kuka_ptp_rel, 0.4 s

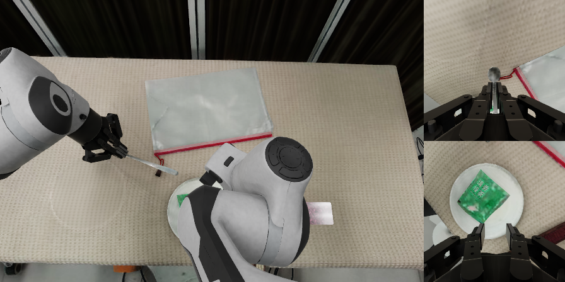R joints -8 -19 40 -163 43 146 -103, 312 -59 128, -2 20 -98, 79 -59 -14, 31. L joints -5 5 8 -141 -32 130 -87, 431 203 118, -15 -41 -90, 94 -35 0, 6. Camera 188 -16 860, 35 -1 -94, 3 -100 2

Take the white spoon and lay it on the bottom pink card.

R: PTP_REL {A1 -0.17, A2 2.18, A3 0.10, A4 2.39, A5 -2.36, A6 2.18, A7 -4.80}
R: GRIP(31.9)
L: PTP_REL {A1 -3.02, A2 -0.87, A3 -3.23, A4 -1.47, A5 -2.82, A6 2.26, A7 -3.34}
L: GRIP(0.0)
